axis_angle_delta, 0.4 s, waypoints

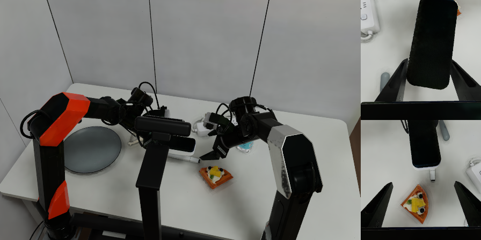R 261 -99 151, 10 73 -68, 99 -11 2, 94. L 275 46 117, 13 -71 -70, -98 -18 -1, 61. Camera -412 -166 945, 69 16 -71, 22 -98 -1

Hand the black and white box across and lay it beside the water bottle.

right position: 1.2 3.3 -1.0; rotation: -0.17 0.19 0.97 6.7
left position: -0.1 0.0 0.1; rotation: -0.35 -0.94 0.05 0.1; gripper: 2.0
